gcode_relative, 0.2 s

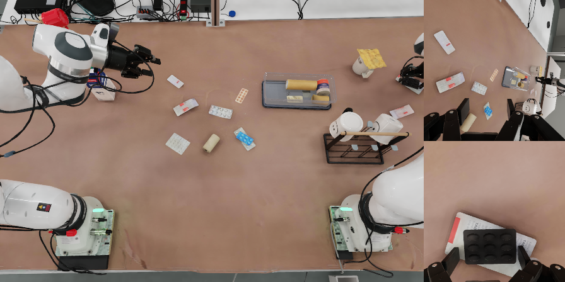R 589 -898 5, 0 0 -100, -39 -92 0, 89. L 485 236 289, 20 -74 -64, 18 -61 77, 63. Camera -85 18 1038, 36 1 -93, 0 -100 -2

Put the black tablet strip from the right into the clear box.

T1 G91 G1 X3.5 Y-2.9 Z4.4 A0.0 B0.1 C-0.2 S88.6
T2 G91 G1 X0.0 Y0.0 Z0.0 A0.0 B0.0 C0.0 S62.1
